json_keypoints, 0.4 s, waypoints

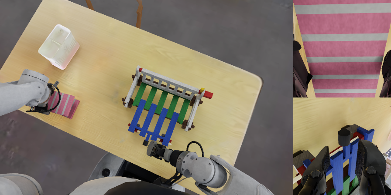R 208 18 102, -2 71 -71, -3 71 71, 35. L 219 507 65, -4 26 -96, 99 14 0, 97. Camera 204 42 920, 22 9 -97, 39 -92 0
{"right": {"points": [210.2, -67.2, 187.1, 208.7, -1.9, 82.7, 207.1, 37.1, 121.8]}, "left": {"points": [223.7, 475.7, 181.3, 276.9, 515.2, 65.3, 160.8, 498.4, 65.7]}}

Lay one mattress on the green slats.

{"right": {"points": [210.1, -67.3, 186.9, 208.7, -2.0, 82.4, 207.1, 37.3, 121.9]}, "left": {"points": [225.1, 468.6, 267.2, 259.9, 503.4, 151.2, 183.5, 496.4, 151.6]}}
